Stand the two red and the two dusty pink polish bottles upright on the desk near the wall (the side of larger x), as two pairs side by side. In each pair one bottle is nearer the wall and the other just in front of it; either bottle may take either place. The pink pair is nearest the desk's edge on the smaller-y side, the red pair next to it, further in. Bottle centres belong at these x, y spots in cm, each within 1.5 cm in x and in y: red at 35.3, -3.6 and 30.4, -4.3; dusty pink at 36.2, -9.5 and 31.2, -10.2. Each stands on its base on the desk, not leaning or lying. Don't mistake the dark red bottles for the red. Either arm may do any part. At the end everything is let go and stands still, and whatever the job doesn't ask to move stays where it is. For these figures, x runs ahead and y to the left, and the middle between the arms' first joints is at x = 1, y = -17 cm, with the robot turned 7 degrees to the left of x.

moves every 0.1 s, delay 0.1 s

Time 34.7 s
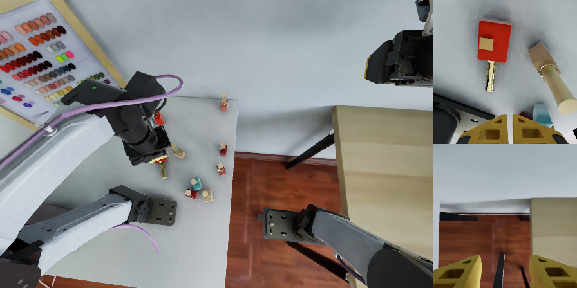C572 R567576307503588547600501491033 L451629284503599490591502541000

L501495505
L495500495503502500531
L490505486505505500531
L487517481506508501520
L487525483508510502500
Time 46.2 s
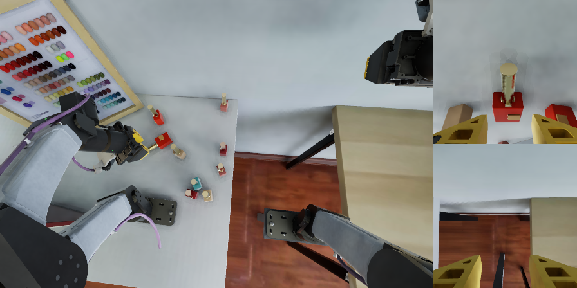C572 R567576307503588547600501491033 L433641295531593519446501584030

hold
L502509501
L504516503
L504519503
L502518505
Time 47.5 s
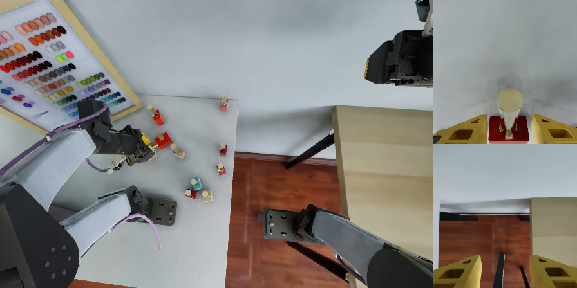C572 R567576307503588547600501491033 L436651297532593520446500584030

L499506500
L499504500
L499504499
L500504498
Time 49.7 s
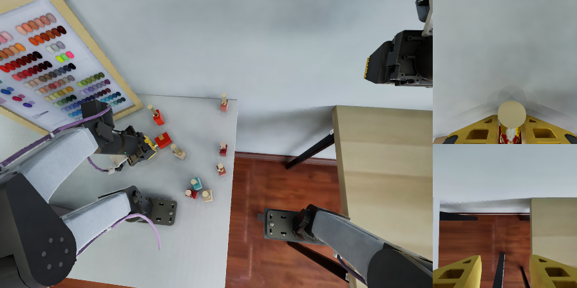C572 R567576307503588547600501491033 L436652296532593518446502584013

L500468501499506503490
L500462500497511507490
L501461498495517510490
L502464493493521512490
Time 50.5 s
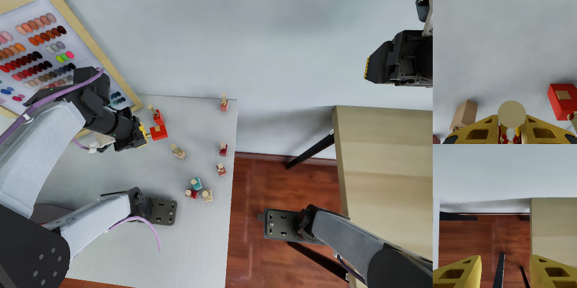C572 R567576307503588547600501491033 L436633300516598507473498596013

L497470488493523516490
L497470490494523517490
L498470492495523517490
L499470493496523518490
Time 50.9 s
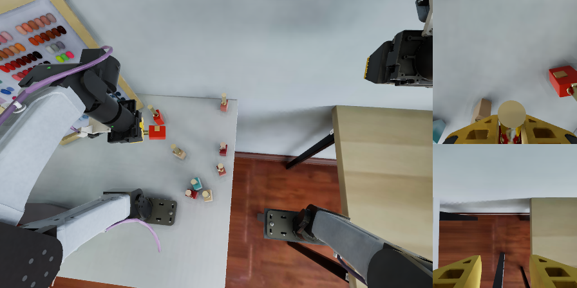C572 R567576307503588547600501491033 L437624300502600502497498600013

L501472497497522518490
L503473499498522519490
L505477504500521519490
L507480507501521519490
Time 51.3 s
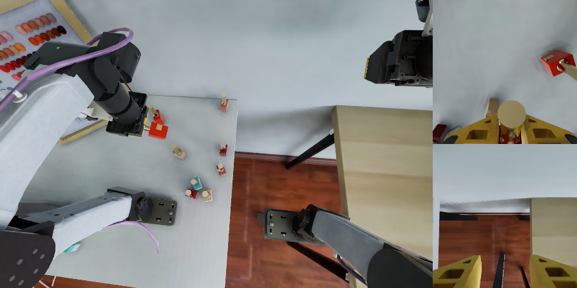C572 R567576307503588547600501491033 L441617302487599504522499598013

L508484510503521518490
L509487512504521518490
L510490514506521518490
L510492517508521518490
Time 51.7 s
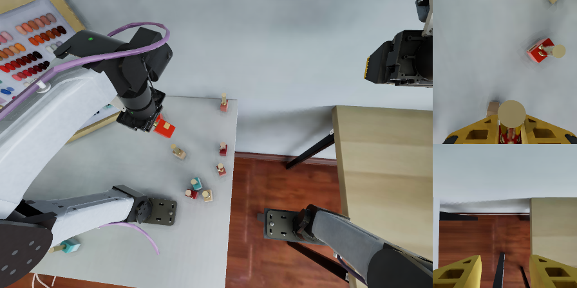C572 R567576307503588547600501491033 L446615304475596510541501591013

L512492521510521517490
L513492526512521515490
L515493527514522514490
L516493528515522514490
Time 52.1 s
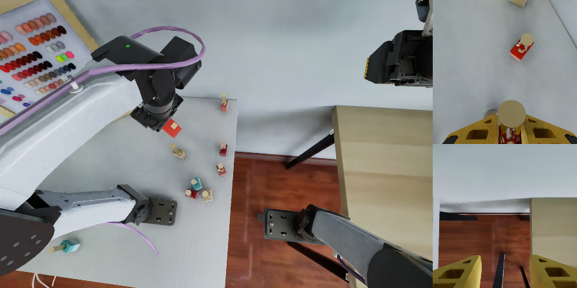C572 R567576307503588547600501491033 L453615309465590525562502578013

L517494527516523514490
L516497527515522514490
L516497527516522513490
L518496528517522512490
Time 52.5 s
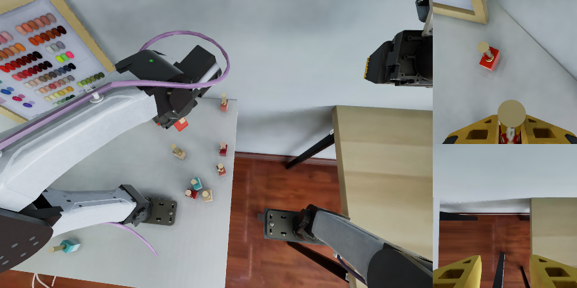C572 R567576307503588547600501491033 L459616314464583542577501564013

L520495528518523511490
L521492529519523510490
L523489530521523508490
L524485531523523506490
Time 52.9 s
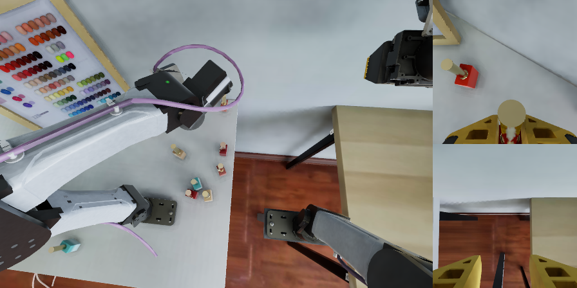C572 R567576307503588547600501491033 L465620320468574559591506542013

L525483530524523504490
L526480531525523502490
L528481531526523500490
L529481531527523498490
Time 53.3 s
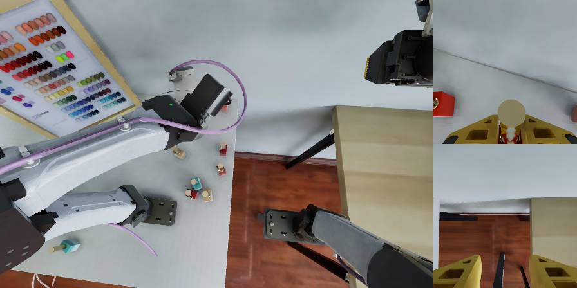C572 R567576307503588547600501491033 L471624325480564575598507520013

L528484529527523496490
L528484528527524494490
L524488526524520492490
L520491524520514492490
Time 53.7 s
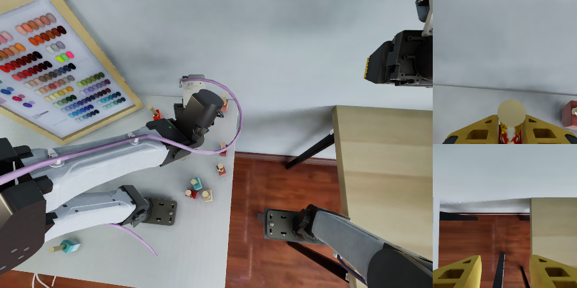C572 R567576307503588547600501491033 L475630329497552585600507499013

L518492520517510492490
L515487516515508491490
L511485514513505491490
L508485513512503492490
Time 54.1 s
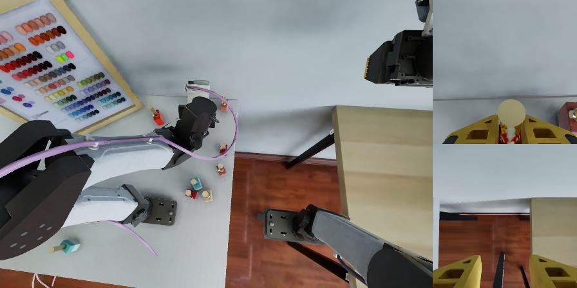C572 R567576307503588547600501491033 L478634332505547588599506491013

L507488511510502493490
L505491509508501494490
L504491509508501494490
L504492508507500494490
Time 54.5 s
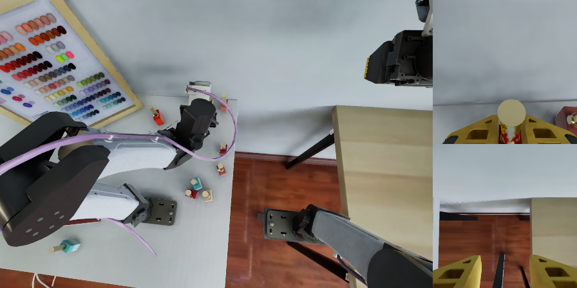C572 R567576307503588547600501491033 L479636333507544590599505490013

L503494507506500495490
L502494505505501496490
L500494504505501496490
L500494503504501497490
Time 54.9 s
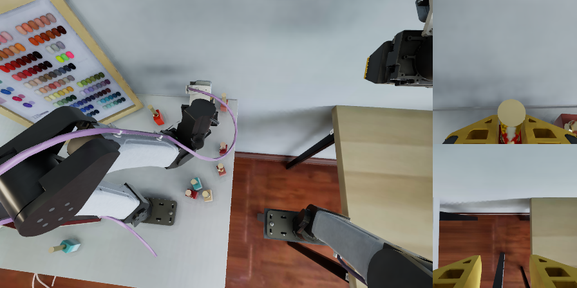C572 R567576307503588547600501491033 L480636334508541591599502490013

L500494503503501497490
L500494503503501498490
L500495503503501498490
L500494503503500498490
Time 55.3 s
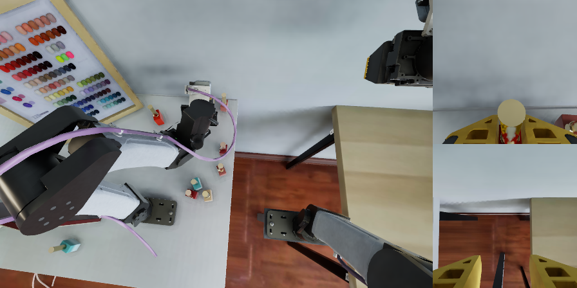C572 R567576307503588547600501491033 L480636334509541591599502490013

L501494502503500498490
L501495502
L501495502
L501496502
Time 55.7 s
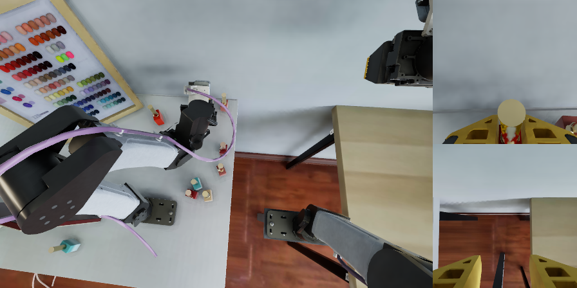C572 R567576307503588547600501491033 L480635334509540591599501489013

L501497501
L501498501
hold
hold
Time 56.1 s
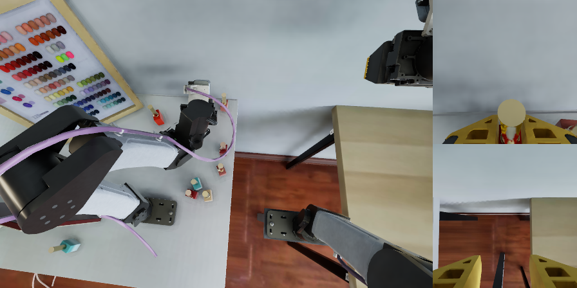C572 R567576307503588547600501491033 L480635335510538592599501489013

L500501501
L500503501
L500505501
L499506502
L499505501
L499506500
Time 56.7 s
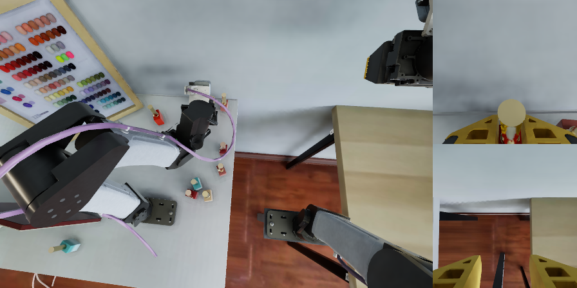C572 R567576307503588547600501491033 L480636335510538592599500490013

L499509499
L498510498
L497512497
L497515496497500502490
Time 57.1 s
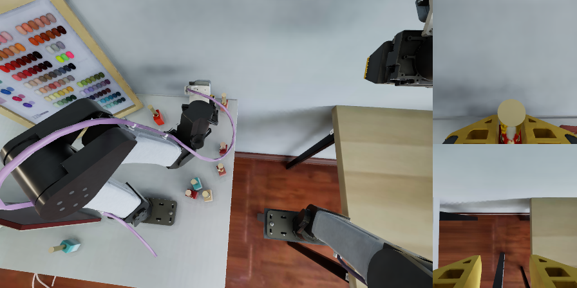C572 R567576307503588547600501491033 L481636336510535593599498490013

L496515496496500503490
L496515496496500503490
L500500500500500500490
hold
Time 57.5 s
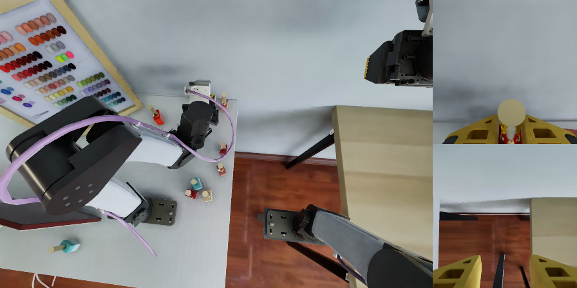C572 R567576307503588547600501491033 L481635337511534594599497490013

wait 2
L498499498498500502490
L497496497497500505490
L496497495495500505490
L494497493493500504490
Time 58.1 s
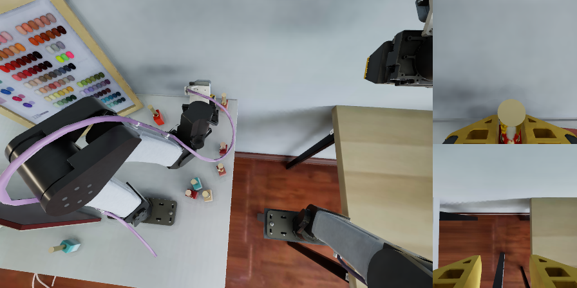C572 R567576307503588547600501491033 L481636336510536593599499489013

L496498495495500503490
L497500497497500501490
L499502498
L499502499
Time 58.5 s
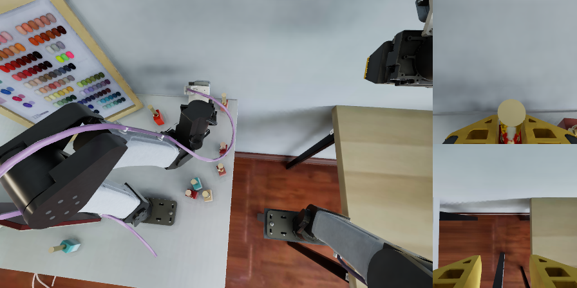C572 R567576307503588547600501491033 L480636335509539592599502489013

L499502499
L500502499
L500502499
L499502499
L500502499
L500502499
L500502499
L500502499
hold
L499502499
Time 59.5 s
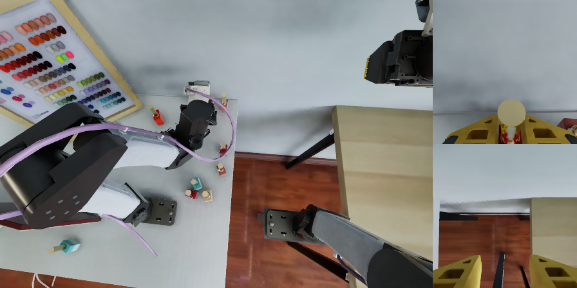C572 R567576307503588547600501491033 L480636335509539592599501490013

L499502499
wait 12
L500500499499500501522
L500500499499500501522
L500488500499500501517
L502472502
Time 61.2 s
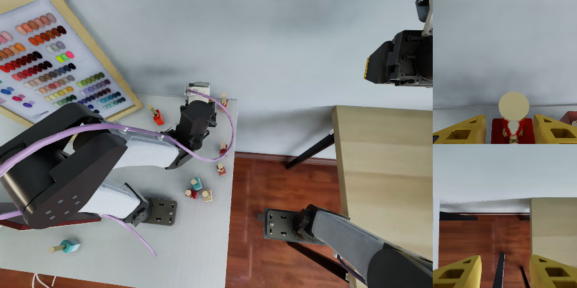C572 R567576307503588547600501491033 L478638334508543590599504489033

L502456504503499497500
L503446506502498496500
L499445505499497497500
L494448502495496498500
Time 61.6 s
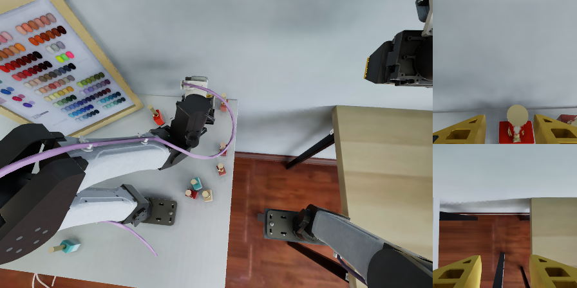C572 R567576307503588547600501491033 L478626334508543590599502490033

L483460496492496499500
L475469491490496500500
L468482486489496500500
L466488485489497500500
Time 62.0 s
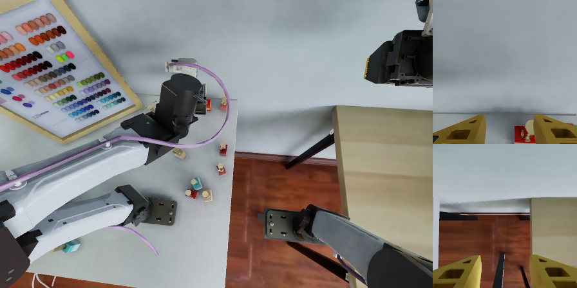C572 R567576307503588547600501491033 L470616331503551586600503495033

L467493485490497499500
L468495486491498498500
L470497487492498498500
L470500487493499498500
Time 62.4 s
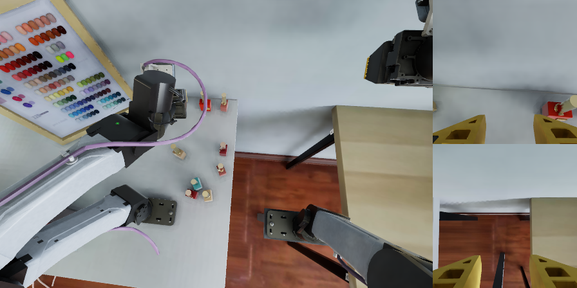C572 R567576307503588547600501491033 L456617326498562579600502501033

L483500491495501499500
L485503492496502500500
L487504493496502500500
L484504494497501500500
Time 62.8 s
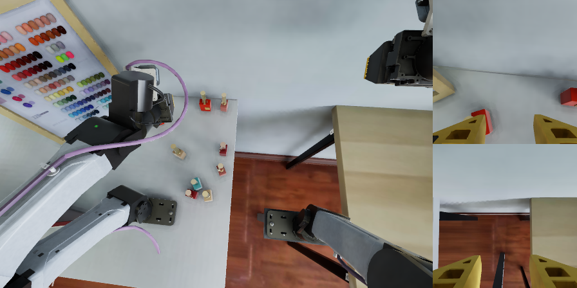C572 R567576307503588547600501491033 L448620323497568573600502503033

L490499497
L494497499500503500500
L495497500501502500500
L494496501501502500500
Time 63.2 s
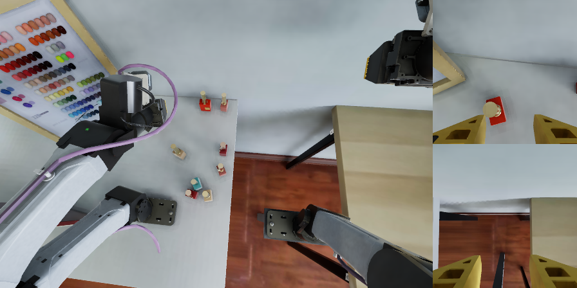C572 R567576307503588547600501491033 L444622320496572569600502504033

L494496501
L495495502502502500500
L495495502
L496495502502501500500
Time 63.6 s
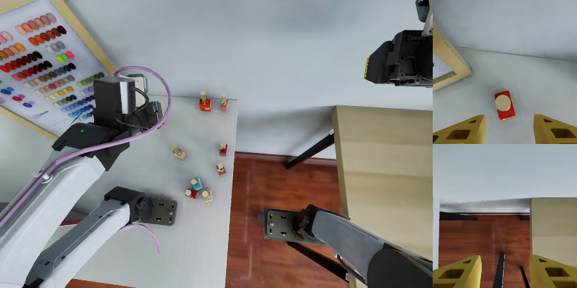C572 R567576307503588547600501491033 L441624319495573568600502505033

L496494503
L499493504503502500500
L500492505504502500500
L502491506504502500500
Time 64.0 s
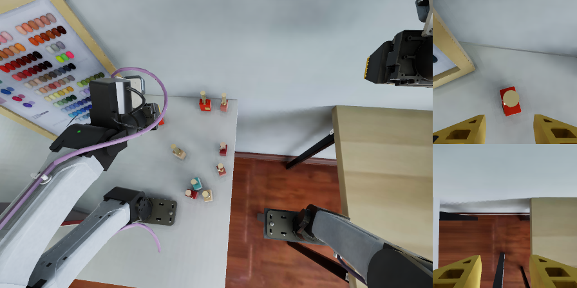C572 R567576307503588547600501491033 L439625318495575566600502505033

L502491506505502500500
L502490506505501500500
L502490507505501500500
L501491507505501500500
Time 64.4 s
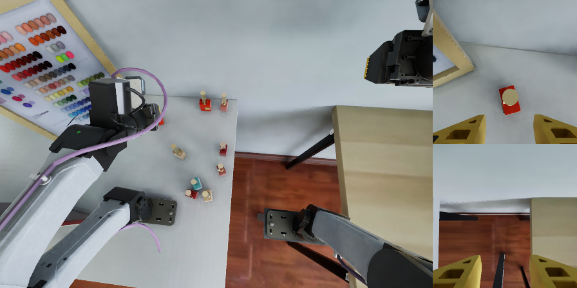C572 R567576307503588547600501491033 L440624318496575566600501504033

L501492507504501500500
L501492506504501500500
L501492506504500500500
L501493505503500500500
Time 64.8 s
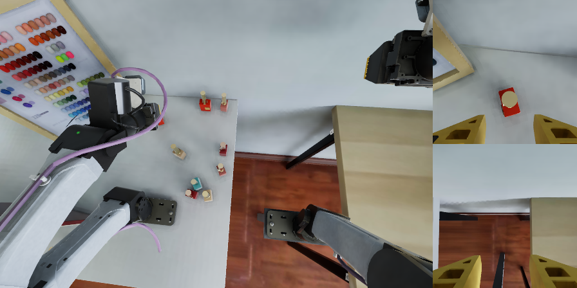C572 R567576307503588547600501491033 L440624319496574568600502503033

L500495504
L500496502
L500497502
L500497501
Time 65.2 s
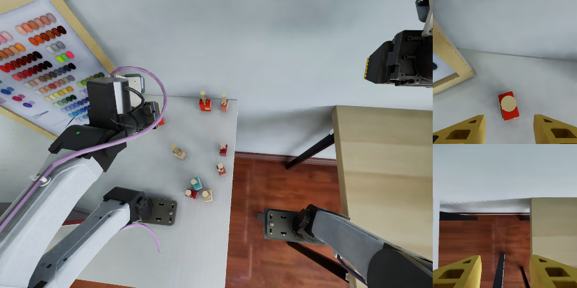C572 R567576307503588547600501491033 L440623319497573569600501503033

L500498501
L500498501
L501498501
L501498501
L501498501
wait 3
